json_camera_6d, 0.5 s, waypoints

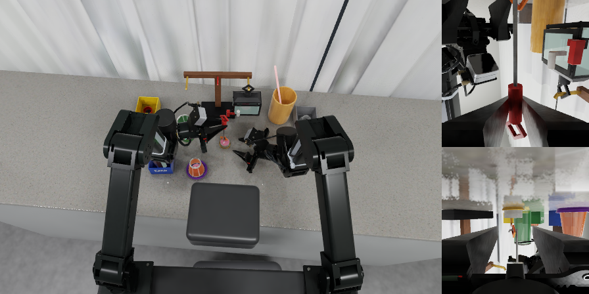R 63 -3 989, -84 -17 51, -42 80 -42, 49. L 8 -71 901, 98 -17 10, -20 -88 44, 15. Camera 920, 0 -45 -89
{"right": {"position": [0.063, -0.003, 0.989], "rotation": [0.337, 0.569, 0.750, -0.422, 0.803, -0.421], "gripper": 0.049}, "left": {"position": [0.008, -0.071, 0.901], "rotation": [-0.007, 0.451, 0.892, -0.199, -0.875, 0.441], "gripper": 0.015}}

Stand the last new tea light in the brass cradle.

{"right": {"position": [0.134, 0.008, 0.930], "rotation": [0.319, 0.701, 0.637, -0.680, 0.638, -0.361], "gripper": 0.050}, "left": {"position": [0.008, -0.071, 0.901], "rotation": [-0.007, 0.450, 0.893, -0.201, -0.875, 0.440], "gripper": 0.000}}
